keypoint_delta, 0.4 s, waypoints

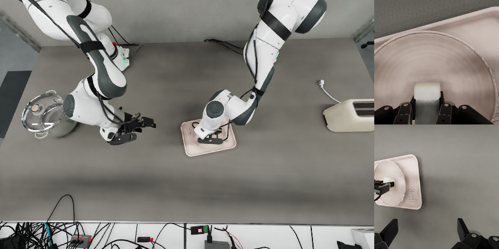R -224 726 244, 45 89 8, -89 45 -10, 88. L 84 902 261, 1 100 0, -100 1 6, 33. Camera 937, -4 94 34, 100 5 0

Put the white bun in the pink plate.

R500500500504498500496502499 L501494501458499503537500498
